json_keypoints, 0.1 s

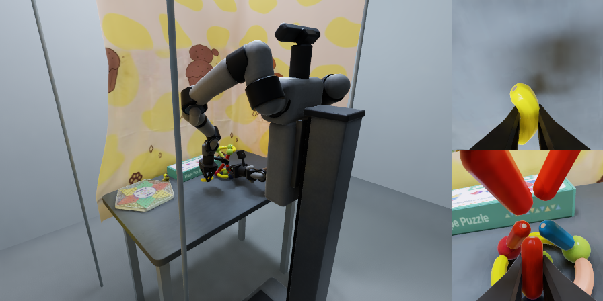R 467 -137 54, 98 10 -18, 8 -98 -16, 17. L 427 39 63, 3 4 -100, -97 25 -2, 16. Camera -452 658 607, 72 -60 -34, -64 -77 0
{"right": {"points": [349.3, -149.2, 75.4, 465.3, -118.4, 57.3, 468.2, -154.9, 51.4]}, "left": {"points": [424.1, 34.7, 182.9, 409.7, 44.0, 62.7, 444.8, 35.0, 63.3]}}

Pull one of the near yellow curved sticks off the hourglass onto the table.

{"right": {"points": [349.4, -149.2, 75.5, 466.1, -126.8, 56.0, 467.6, -146.5, 52.8]}, "left": {"points": [420.5, 34.4, 150.3, 410.8, 40.6, 30.4, 430.6, 37.8, 30.3]}}
